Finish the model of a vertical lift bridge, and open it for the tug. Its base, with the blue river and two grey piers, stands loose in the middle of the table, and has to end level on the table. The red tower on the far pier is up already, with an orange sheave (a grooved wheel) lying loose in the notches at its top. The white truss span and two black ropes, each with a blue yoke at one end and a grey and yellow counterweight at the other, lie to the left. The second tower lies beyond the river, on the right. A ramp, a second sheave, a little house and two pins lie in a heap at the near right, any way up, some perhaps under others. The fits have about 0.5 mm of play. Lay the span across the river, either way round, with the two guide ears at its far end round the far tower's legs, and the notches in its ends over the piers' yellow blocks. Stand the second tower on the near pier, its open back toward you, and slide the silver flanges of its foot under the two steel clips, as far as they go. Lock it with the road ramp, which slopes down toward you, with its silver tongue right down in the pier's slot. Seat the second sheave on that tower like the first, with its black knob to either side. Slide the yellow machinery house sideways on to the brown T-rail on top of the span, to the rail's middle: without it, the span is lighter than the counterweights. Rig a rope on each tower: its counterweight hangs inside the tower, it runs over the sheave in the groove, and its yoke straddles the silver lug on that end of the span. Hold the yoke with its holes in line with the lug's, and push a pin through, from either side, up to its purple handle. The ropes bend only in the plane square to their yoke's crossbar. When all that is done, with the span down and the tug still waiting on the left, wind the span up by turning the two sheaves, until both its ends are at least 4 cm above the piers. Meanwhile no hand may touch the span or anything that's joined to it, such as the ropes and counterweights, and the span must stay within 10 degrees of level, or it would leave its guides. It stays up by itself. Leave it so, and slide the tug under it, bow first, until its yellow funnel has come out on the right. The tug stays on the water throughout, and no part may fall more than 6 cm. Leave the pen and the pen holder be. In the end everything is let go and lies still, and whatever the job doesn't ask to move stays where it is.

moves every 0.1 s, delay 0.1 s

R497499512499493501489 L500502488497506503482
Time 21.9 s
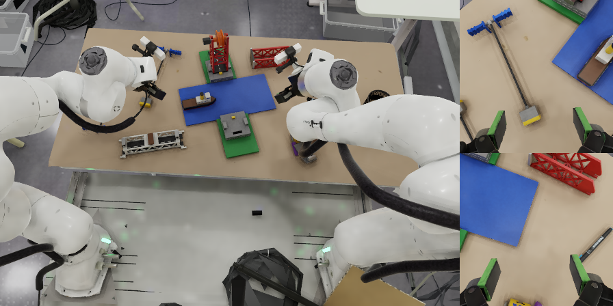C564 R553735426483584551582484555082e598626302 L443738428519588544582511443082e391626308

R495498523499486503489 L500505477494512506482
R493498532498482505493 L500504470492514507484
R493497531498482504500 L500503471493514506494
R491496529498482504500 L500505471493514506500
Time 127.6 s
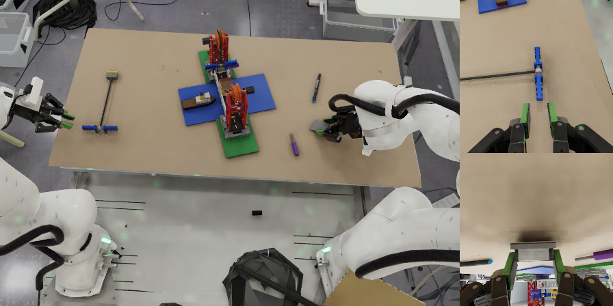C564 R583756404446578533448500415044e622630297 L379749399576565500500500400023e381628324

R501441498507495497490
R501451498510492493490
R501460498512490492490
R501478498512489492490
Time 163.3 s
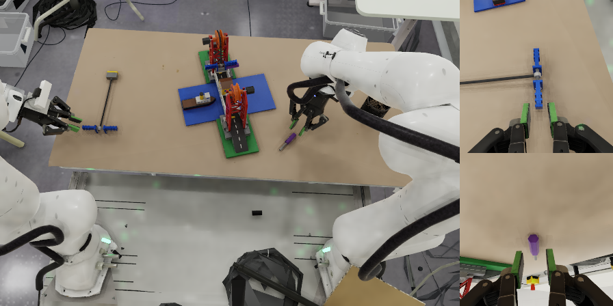C564 R560754397467587463575500434028e595629323 L384753399576565499499499400023e382628325

R495509496 L509507501
R495508497 L508506501
R495506498 L506505501
R497505498 L505504500
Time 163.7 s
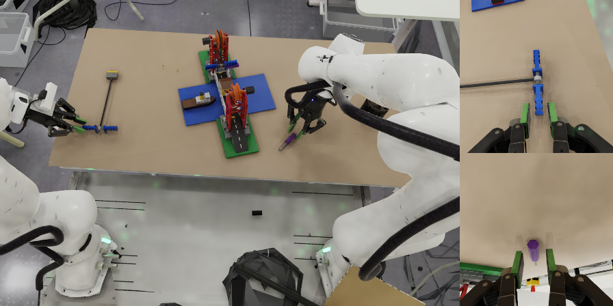C564 R559757396467587463575500434028e594629324 L387755399576565499500499400023e382628326

R496506498 L505505501
R496505498 L505505501
R496504499 L504504501
R498502499 L503502501
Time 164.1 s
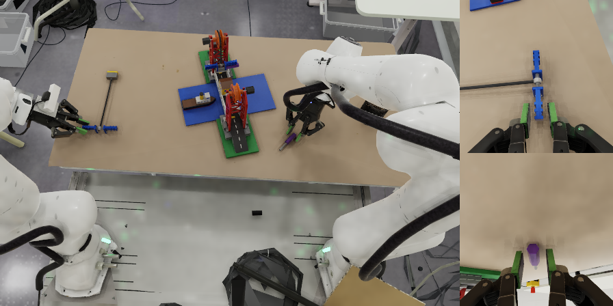C564 R558760395467587463575500434028e594629325 L389757399576565499500499400023e382629327

hold
R499500500500500501472 L500500501500500499477
R499499500500500501472 L500500501500500499478
R499499500500500501476 L500500500500500499480
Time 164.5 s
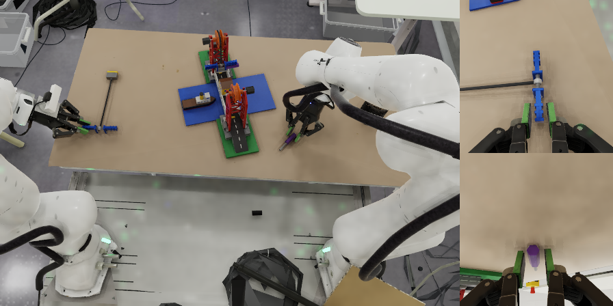C564 R558760395467587463575500434020e594629325 L389757399576565499500500400016e382629327

R499500500500500500485 L500499500500500500488
R499500500500500500485 L500500500500500500488
R500500500500500500485 L500500500500500500488
hold
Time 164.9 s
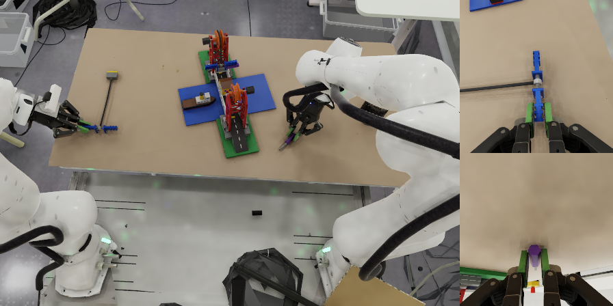C564 R558760395467587463575500434015e594629324 L389757399576565499499500400012e382629327

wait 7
R499486501 L500491501
R498472502500501500490 L500482503
R489468510499508500490 L500476505
R482478517499513499490 L499477506
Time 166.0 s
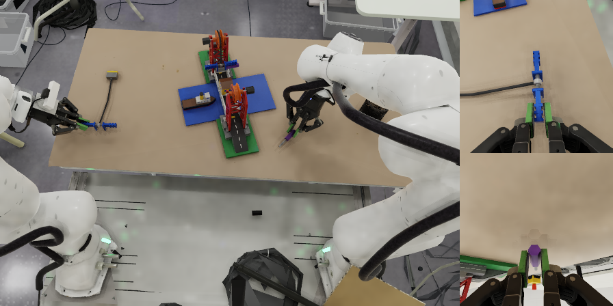C564 R557753396466587464573501432015e594628322 L389752400576564500500500400012e383628325

R476492522500515500490 L500475511
R475495522500515500490 L500470516
R484496514500510500490 L500477512
R486496513500508500490 L500479511
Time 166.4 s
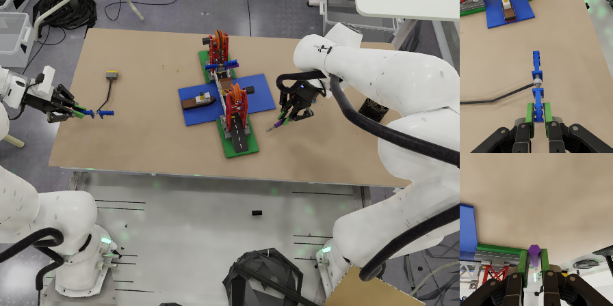C564 R548748404459587471558500419015e594628322 L389742406576564500500500400012e383627320

R484496516500511500490 L500476513
R482495516500511500490 L500470517
R483496514500510499490 L500471518
R483496516500510500490 L500475519
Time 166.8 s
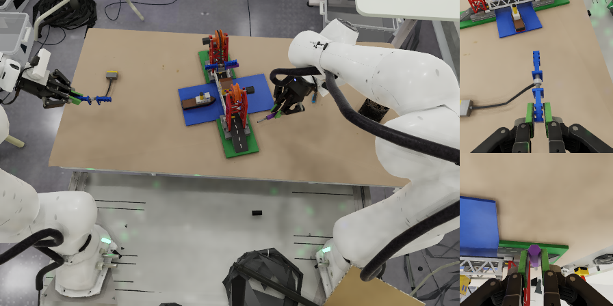C564 R542746409456587477546500411015e593629323 L389732412576564500500500400012e384627320

R482496517500511500490 L500473523
R482496517500511500490 L500475525
R482496517500511499490 L500477526
R482495515500511500490 L500478525
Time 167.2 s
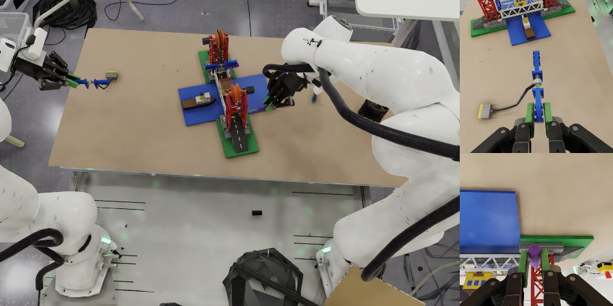C564 R535745416453587484531500405015e592629325 L389721421576565500500500400012e384628322

R490498509500506500490 L500478527
R498500503 L500479528
L500481528
L500482528
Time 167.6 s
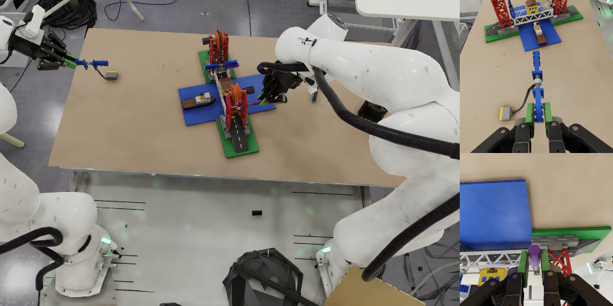C564 R531744419452587488524500403015e591630326 L389712432576565500500500400012e384629329

L500481529
L500482527
L501479525
L501475523
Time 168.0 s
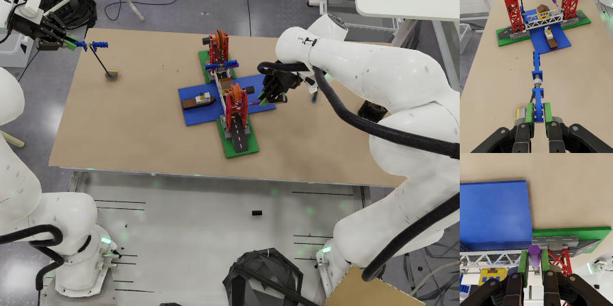C564 R531744419452587488524500403015e591630326 L389705443576565500500500400012e383631337

L500480515
L501480513
L501477514
L504470507501499500490
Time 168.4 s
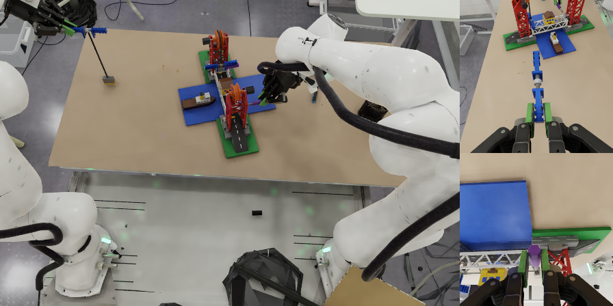C564 R531744419452587488524500403015e591630326 L390697450576565500500500400012e383633341

L507473496
L511479481500498499490
L514481477
L519487473500498501490
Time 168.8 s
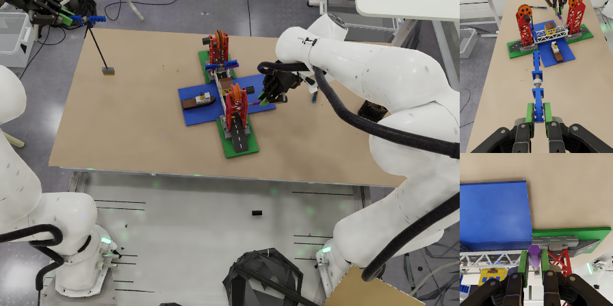C564 R531744419452587488524500403015e591630326 L393687447577564501501500400012e384631336

L521490472
L518494477
L518496479500498500490
L520499478
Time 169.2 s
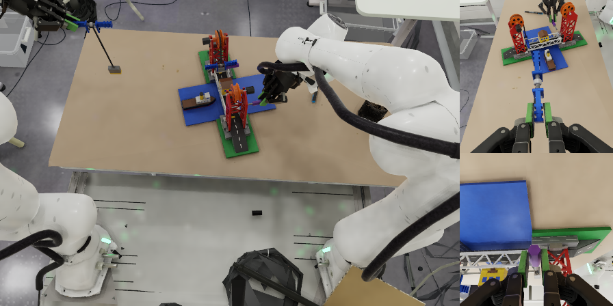C564 R531744419452587488524500403015e591630326 L400683437576565503503501400012e386628322

L526499473500498500490
L525499474
L526501477500498500490
L528501477500498501490
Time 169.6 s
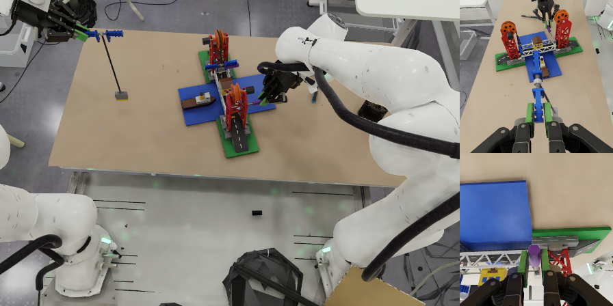C564 R531744419452587488524500403015e591630326 L410682427577564504505500400012e387627309

L517500486
L518499486500498500490
L523501485
L533500479500498500490
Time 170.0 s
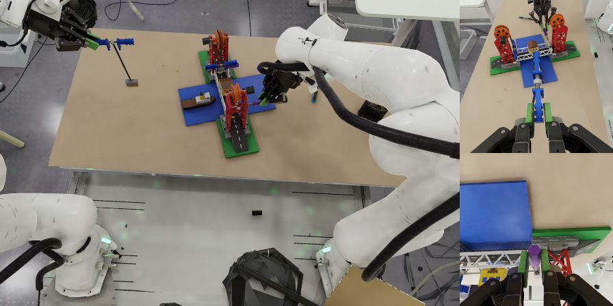C564 R531744419452587488524500403015e591630326 L418683421576565505507500400012e388627300

L521499486
L518500488
L524500487500499500490
L534499481
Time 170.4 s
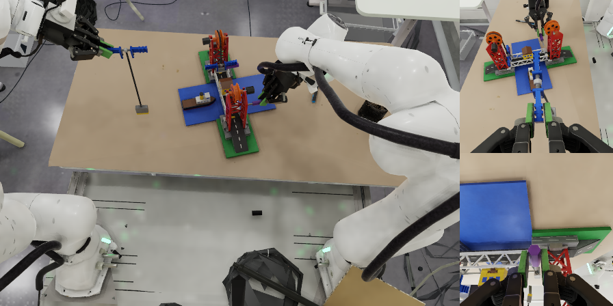C564 R531744419452587488524500403015e591630326 L428683414576565506508500400012e389629291

L522498487
L519500489500498499490
L524500487
L534500480500498500490
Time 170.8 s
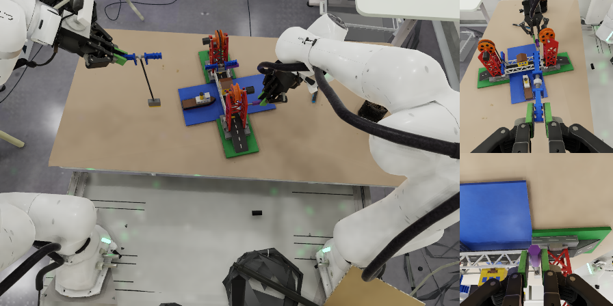C564 R531744419452587488524500403015e591630326 L438683408576565507510500400012e389631284

L521499487
L519500489
L524500486500499500490
L534499480
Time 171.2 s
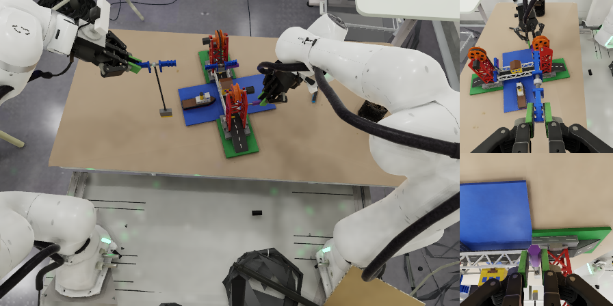C564 R531744419452587488524500403015e591630326 L448683402576565508511500401012e389633277

L521499487
L518500489500498499490
L524500488
L534499481501498500490
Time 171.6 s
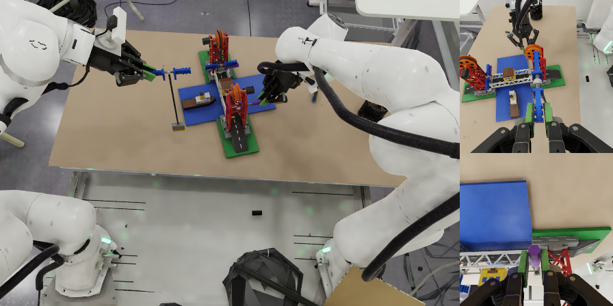C564 R531744419452587488524500403014e591630326 L458683396576565510513500401012e389636271

L521499487
L519500489
L524500486499498500490
L534499481
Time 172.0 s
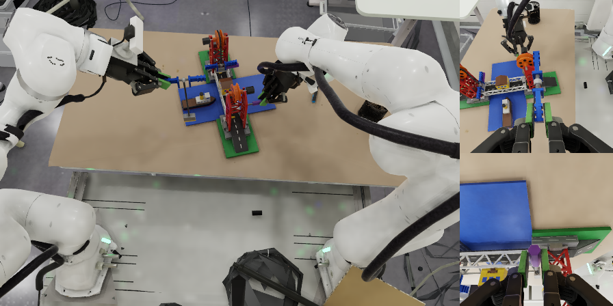C564 R531744419452587488524500403014e591630326 L468683390575565511514500401012e388639267

L521499487
L520500491501498500490
L527500492
L537499487500498500490
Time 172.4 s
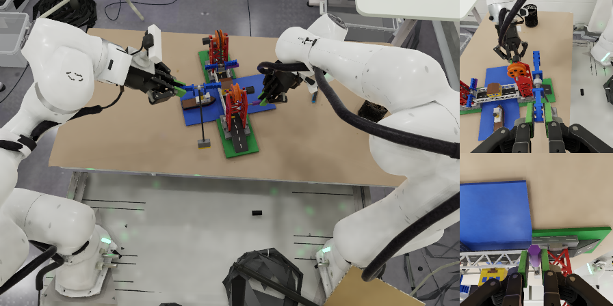C564 R531744419452587488524500403014e591630326 L478683385575565513516500401012e388641264

L535499495500497499490
L534500505500497499490
L529500507500497500490
L525498500
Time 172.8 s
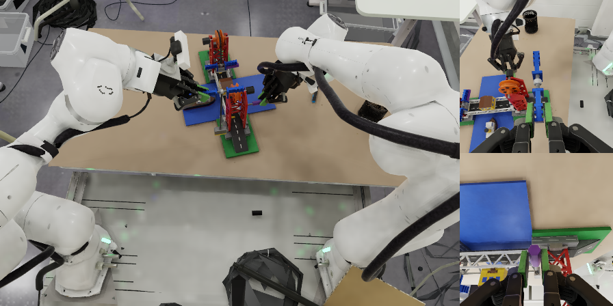C564 R531744419452587488524500403014e591630326 L492684383575565515520500402012e389639266

L520498494
L516499494
L513500502501498500490
L511499506
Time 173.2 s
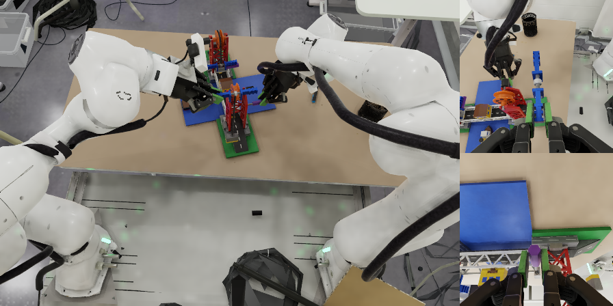C564 R531744419452587488524500403014e591630326 L499684381574565516521500402012e391638268

L512499506
L509499506500499499490
L507498505
L507499504
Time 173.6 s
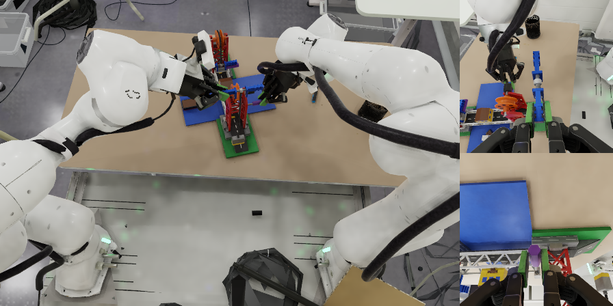C564 R531744419452587488524500403014e591630326 L503684384574565518523500403012e392636271

L507498505
L507499507500499500490
L505499505
L502499502
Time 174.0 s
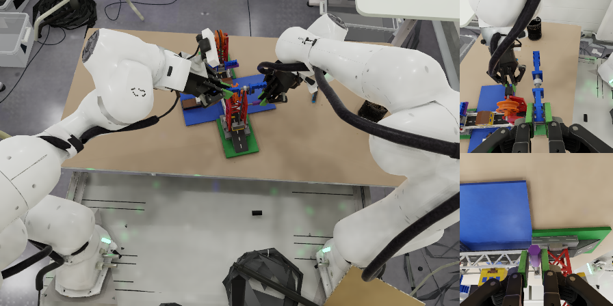C564 R531744419452587488524500403014e591630326 L505684385574564518523500403012e393635273

hold
hold
hold
hold
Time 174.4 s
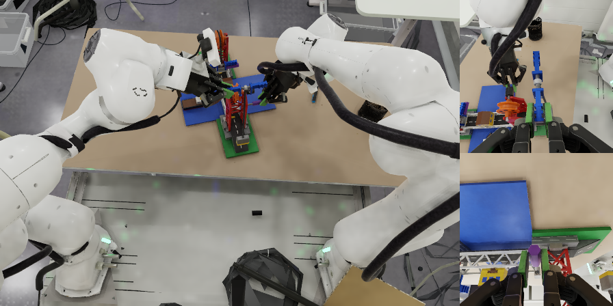C564 R531744419452587488524500403014e591630326 L505684385574564518524501403012e394635274

hold
hold
L498502507
L497505515
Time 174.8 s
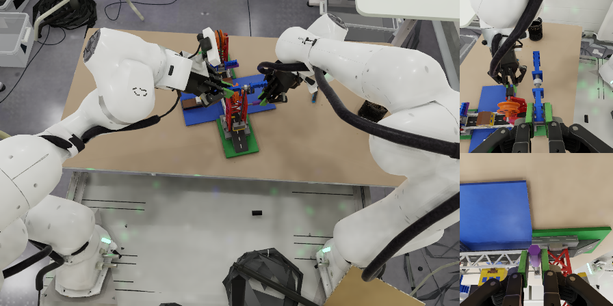C564 R531744419452587488524500403014e591630326 L505683386574564519524501403012e394635274

L496506520
L497505520500500499490
L497503516
L497504515
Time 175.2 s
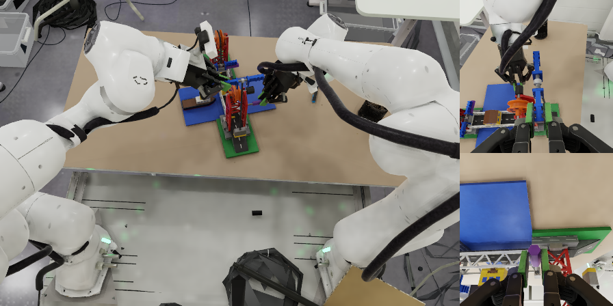C564 R531744419452587488524500403014e591630326 L503685393574564519524500403012e396632279

L497504516
L497504517
L496508523
L494511529
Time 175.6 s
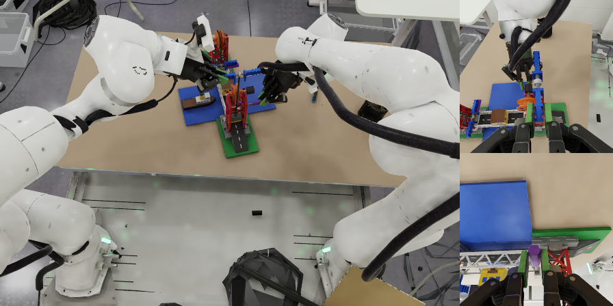C564 R531744419452587488524500403014e591630326 L501687399574564519524500403012e397630285

L493515533
L494515531
L495519526
L495523525
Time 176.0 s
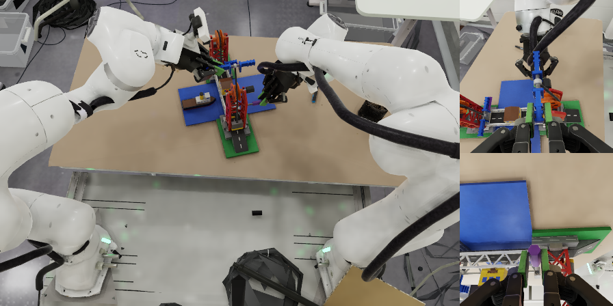C564 R531744419452587488524500403014e591630326 L498693411574564519524500403012e399628296

L496527521
L497528518
L499531512
L499534508
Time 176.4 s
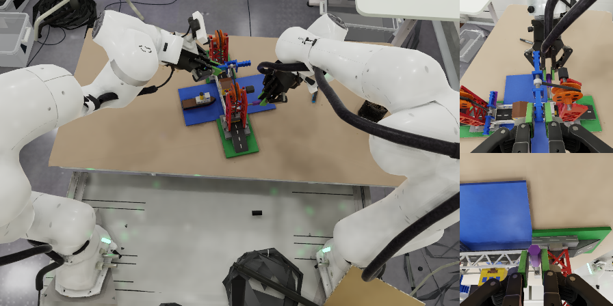C564 R531744419452587488524500403014e591630326 L497704419574564518524500403012e400627306

L501535501
L501535497
L503533492
L503532491
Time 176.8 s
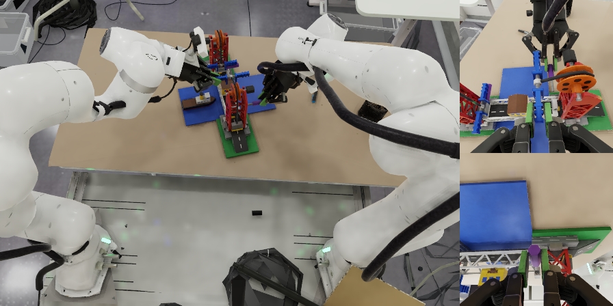C564 R531744419452587488524500403014e591630326 L497718419575564518524500403012e402627313

L502521494
L502517493
L502516491
L503519488
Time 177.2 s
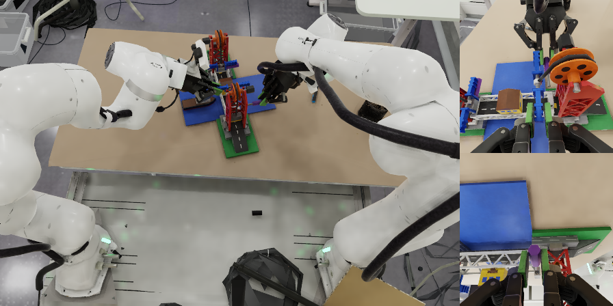C564 R531744419452587488524500403014e591630326 L498726416575564519524500403012e403627316

L502515491
L501509495
L500510497
L500511497
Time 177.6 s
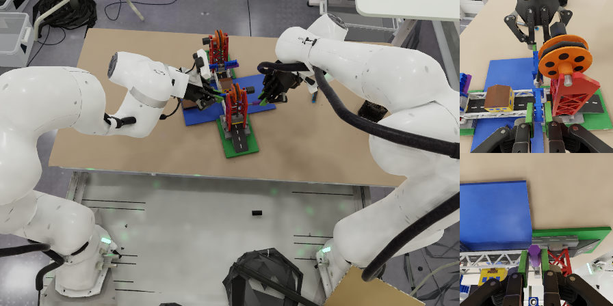C564 R531744419452587488524500403014e591630326 L498730413575564519524500403012e403627317

L500512497
L501511497
L501510497
L500511496
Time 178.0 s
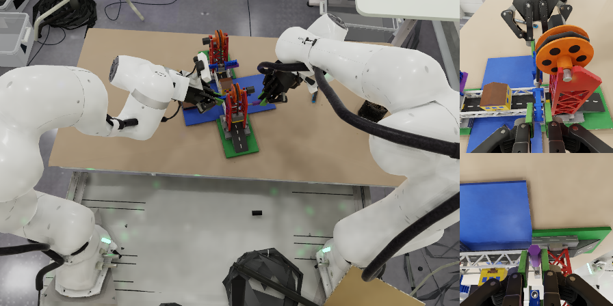C564 R531744419452587488524500403014e591630326 L499732412575564519524500403012e404627318

L500509497
L500506498
L500504499
L500503499
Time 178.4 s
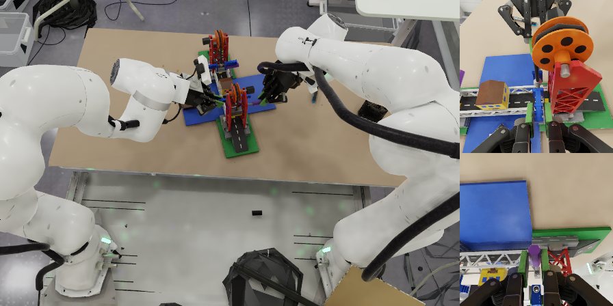C564 R531744419452587488524500403014e591630326 L499734412575564519524500403012e404628319

L500504499
L500504499
L500503499
hold
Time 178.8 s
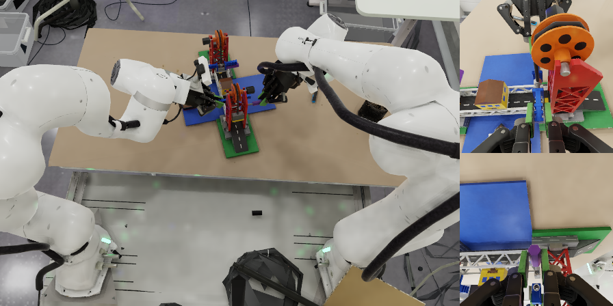C564 R531744419452587488524500403014e591630326 L499735412575564519524500403012e404628319

hold
hold
hold
hold
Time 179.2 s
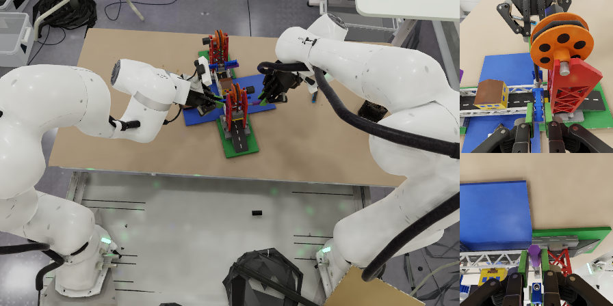C564 R531744419452587488524500403014e591630326 L499735412575564519524500403012e404628319

hold
hold
hold
hold
